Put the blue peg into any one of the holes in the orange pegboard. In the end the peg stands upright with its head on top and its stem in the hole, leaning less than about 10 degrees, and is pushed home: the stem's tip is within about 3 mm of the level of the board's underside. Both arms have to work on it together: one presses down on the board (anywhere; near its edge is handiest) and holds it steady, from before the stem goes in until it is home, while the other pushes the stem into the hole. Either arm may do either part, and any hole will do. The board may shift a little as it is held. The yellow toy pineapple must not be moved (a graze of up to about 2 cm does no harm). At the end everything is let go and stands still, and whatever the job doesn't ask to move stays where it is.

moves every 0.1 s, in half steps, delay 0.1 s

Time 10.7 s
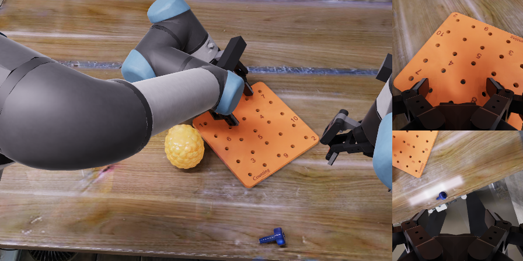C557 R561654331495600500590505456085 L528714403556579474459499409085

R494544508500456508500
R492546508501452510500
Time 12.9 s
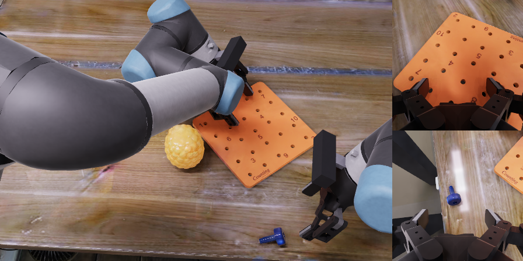C557 R549698334460592494520515597085 L528714403556579474459499409085

R485526491515470509500
R488522493512474507500
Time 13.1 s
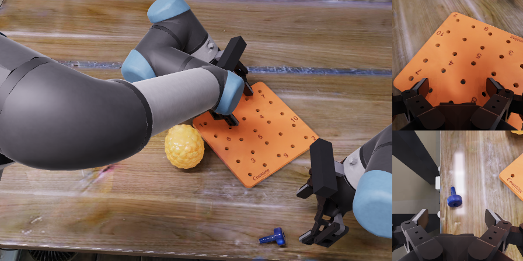C557 R547701333457590494506509599085 L528714403556579474459499409085

R490520493510478507500
R490518495508480508500
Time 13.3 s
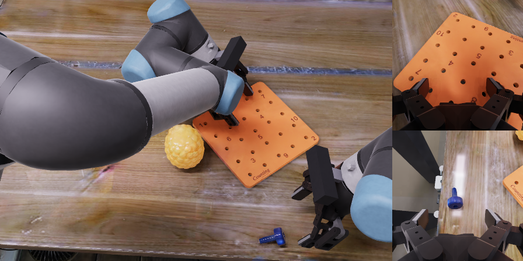C557 R546702332456590494497505600085 L528714403556579474459499409085

R492514494506484506500
R494510496504490504500
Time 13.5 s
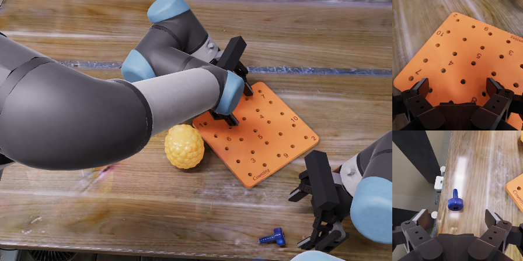C557 R546704332454589494491502600085 L528714403556579474459499409085

R496506496502494502500
R496504496
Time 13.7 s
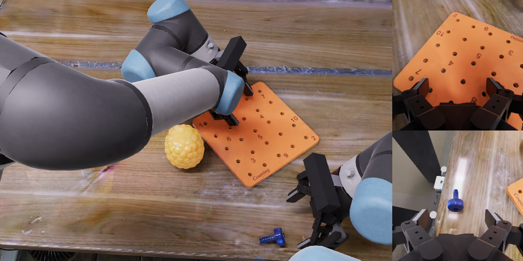C557 R545704332454589494488500599085 L528714403556579474459499409085

R498504496
R498504496
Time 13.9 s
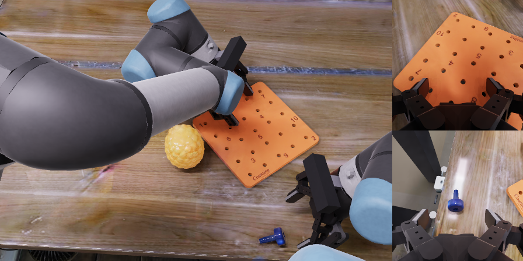C557 R545705332454588494487500599085 L528714403556579474459499409085

hold
hold
hold
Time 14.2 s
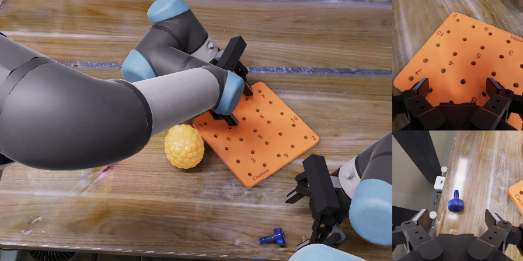C557 R545705332454588494487500599085 L528714403556579474459499409085

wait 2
R496510500
R490520499 L500502500
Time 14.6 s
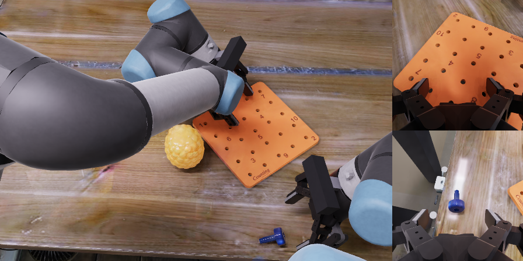C557 R545705331454588494487500599085 L528714403556579474459499409085

R488528497 L500504500
R486528497 L500504498
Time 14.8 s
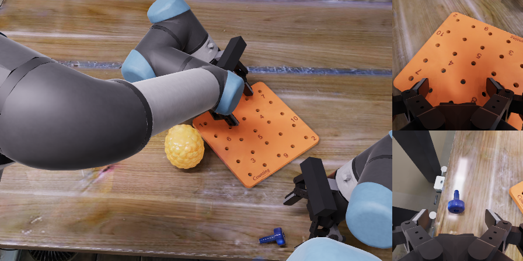C557 R544707331454588494487500599085 L528714403556579474459499409085

R486528497500500500484 L500504498
R484528497500500500484
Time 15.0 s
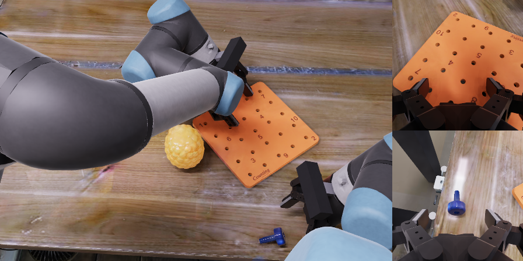C557 R543710331454589494487500599084 L528715403556579474459499409085

R486528497500500502475 L500502500
R486526499500500502488 L500502500
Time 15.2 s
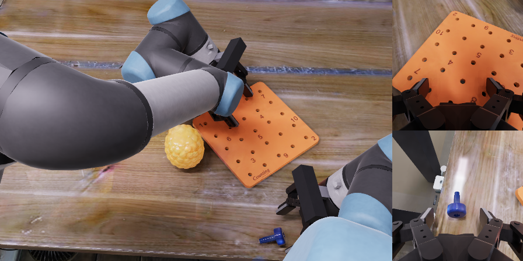C557 R542712331454589494487500599068 L528715403556579474459499409085

R488522499500500500484 L500504498
R490516499500500500493
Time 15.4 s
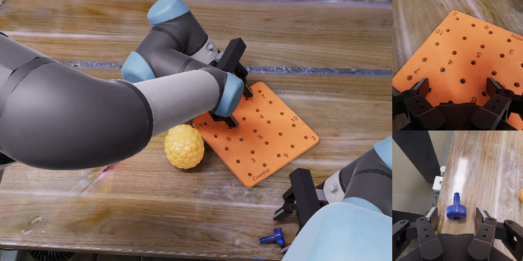C557 R541715331454588494487500599057 L528715403556579474459499409085

R494510498500500500491 L500504498
R496504498
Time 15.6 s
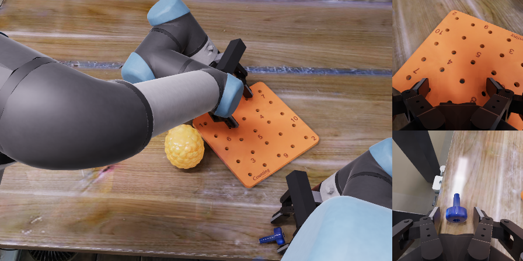C557 R540716331454588494487500599051 L528716403556579474459499409085

R498502500500500500494 L500504500
L500504500
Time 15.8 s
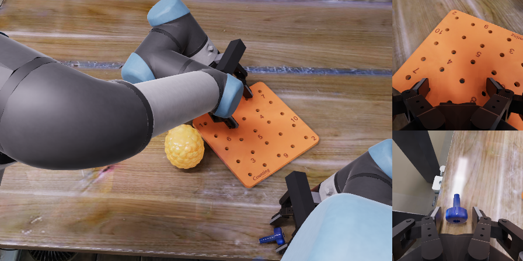C557 R540716331454588494487500599047 L528716403556579474459499409085

R500500500498500500474 L500504498
R500498500498500500477 L500502498
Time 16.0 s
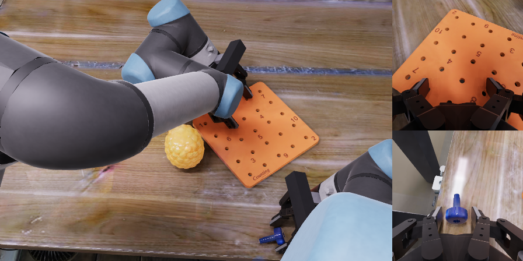C557 R540716331454588494487500599045 L528716403556579474459499409085

R500498500500500500460 L502502500
R500500502500500500469 L502502500
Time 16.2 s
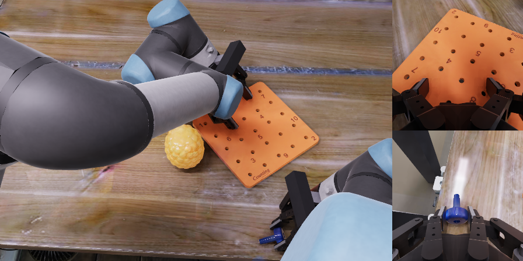C557 R539716330454588494487500599032 L528717402556579474459499409085

R500490502502496496469 L502502500
R502482500502490492469 L500502500
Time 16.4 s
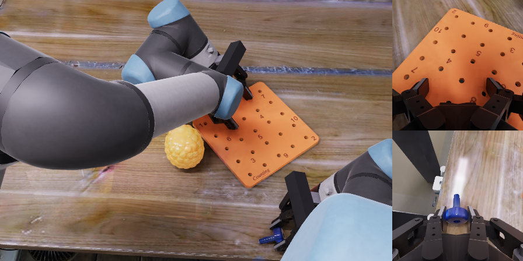C557 R539716330454588494487500599032 L528717402556579474459499409085

R500500500500500500490 L500500500
R500500500500500500490
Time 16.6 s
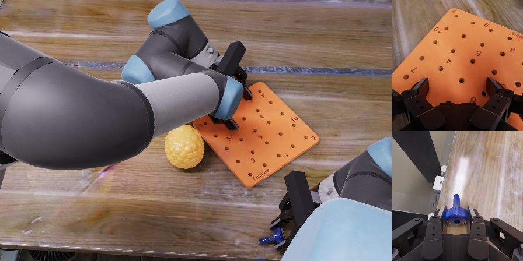C557 R539715330455589493485500599032 L528717402556579474459499409085

R500508498498506504490
R500496500
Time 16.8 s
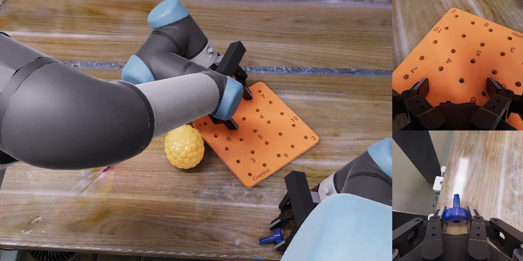C557 R539716330454588493486500599032 L528717402556579474459499409085

hold
hold
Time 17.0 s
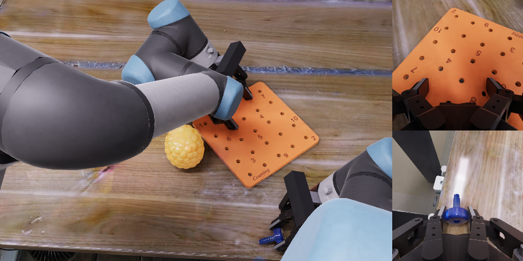C557 R539716330454589493486501599032 L528717402556579474459499409085

hold
R502488500502492496490
R502476500503486490490
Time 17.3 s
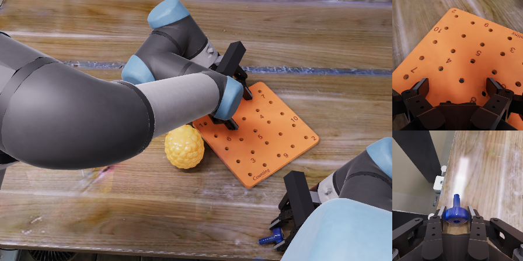C557 R539716330454589493486501599032 L528717402556579474459499409085

R502478502502488492490
R502478502503482486490
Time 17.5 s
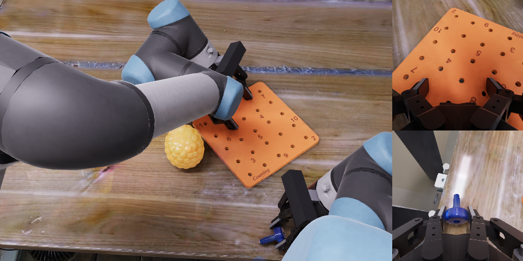C557 R539714330458590492481500598032 L528717402556579474459499409085

R504474502505474482490
R502478500505478482490
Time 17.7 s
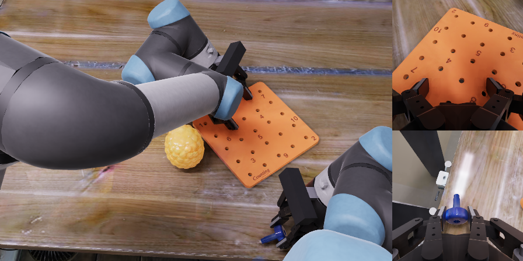C557 R539712330462592490476500597032 L528717402556579474459499409085

R502478502507478484490
R502476502509474481490
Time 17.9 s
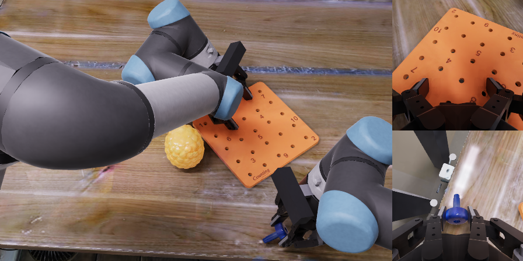C557 R540710330468594489469500595032 L528717402556579474459499409085

R502478502507476484490
R504478502507476484490
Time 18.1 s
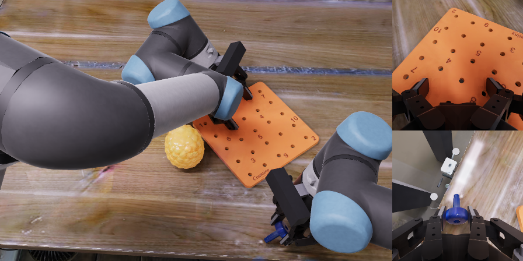C557 R540708330475596489461500592032 L528717402556579474459499409085

R504474502509474481490
R502478502509478485490
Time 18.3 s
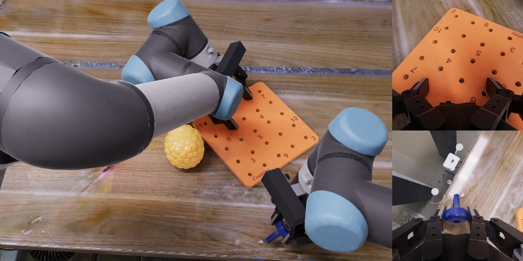C557 R540706330480597490454500589032 L528717402556579474459499409085

R502478502509478485490
R502474504513472483490
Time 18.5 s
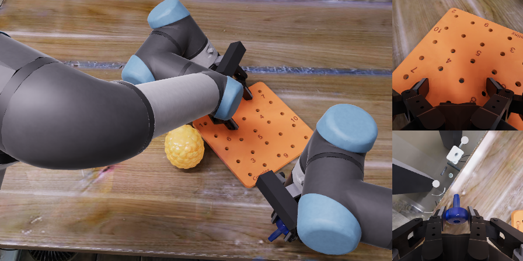C557 R540704330486599491448500585032 L528717402556579474459499409085

R502478502511476485490
R502478502511478485490
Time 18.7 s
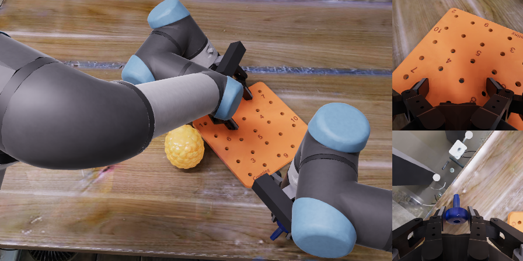C557 R540701331492599494441500580032 L528717402556579474459499409085

R502476500513474485490
R502478500511478487490
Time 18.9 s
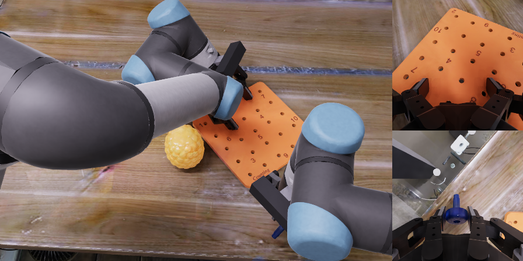C557 R541700331496600497436500576032 L528717402556579474459499409085

R500492498504490494490
hold
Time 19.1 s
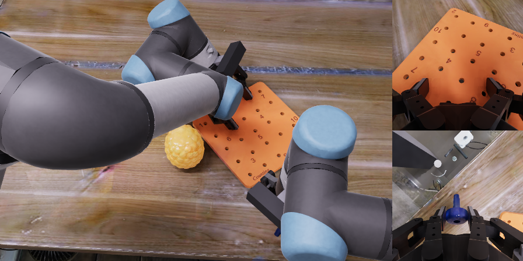C557 R541698331500600500430500572032 L528717402556579474459499409085

hold
hold
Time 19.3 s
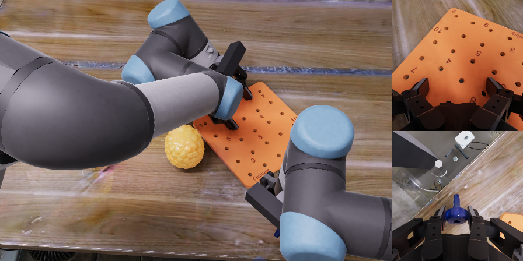C557 R541698331500600500430500572032 L528717402556579474459499409085

hold
R502500506502498502490
R503504518506494502490
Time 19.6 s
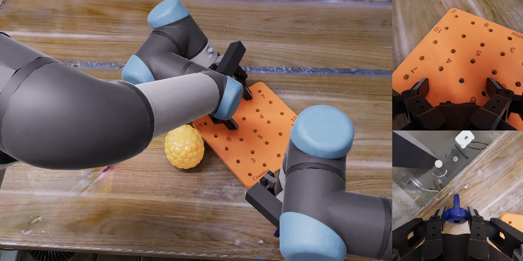C557 R541698331500600500430500572032 L528717402556579474459499409085

R504508536510488503490
R507514554516482503490
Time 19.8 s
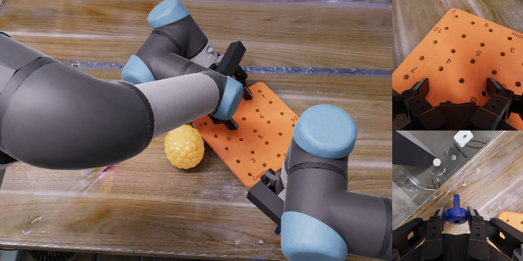C557 R541698332500600502429499571032 L528717402556579474459499409085

R510516570520476503490
R513518581524472501490
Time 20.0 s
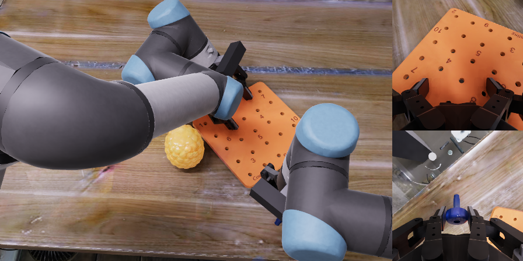C557 R541699337499600506426495567032 L528717402556579474459499409085

R515520587528468498490
R518518593532464498490
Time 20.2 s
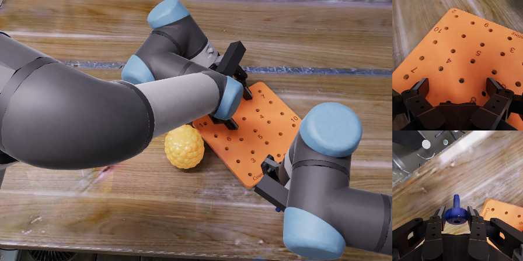C557 R542700344498599514420490559032 L528717402556579474459499409085

R520518595534460496490
R522516593534460492490
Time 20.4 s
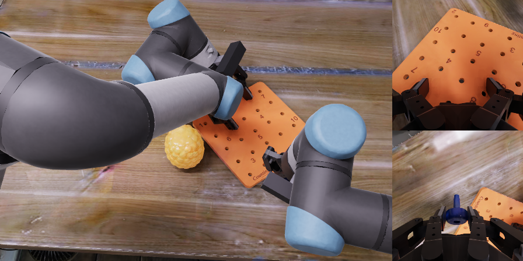C557 R544702355496596526412484545032 L528717402556579474459499409085

R523514587535460488490
R523510579535462486490
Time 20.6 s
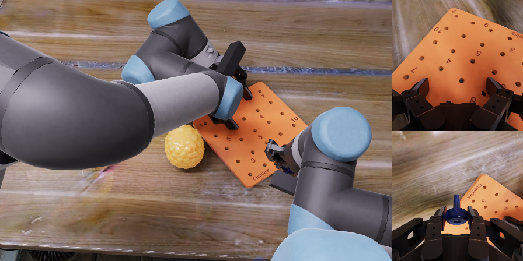C557 R546703363494593536407482531032 L528717402556579474459499409085

R522508571533462484490
R522508561531466482490
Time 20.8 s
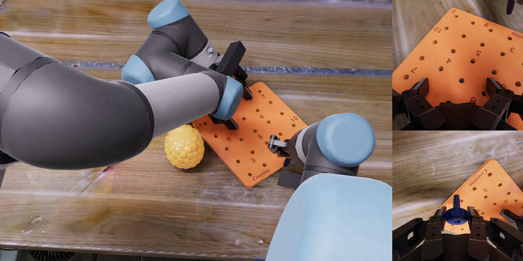C557 R548704371494589546403484517032 L528717402556579474459499409085

R519506551529470482490
R517504541525474484490
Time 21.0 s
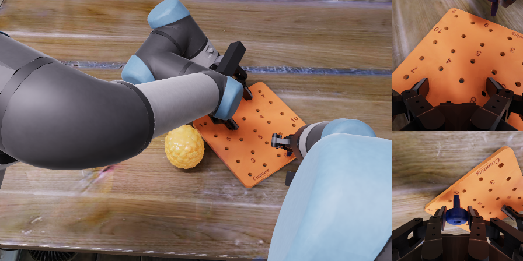C557 R550704377493584554401489505032 L528717402556579474459499409085

R514504529519478485490
R511504519513484487490
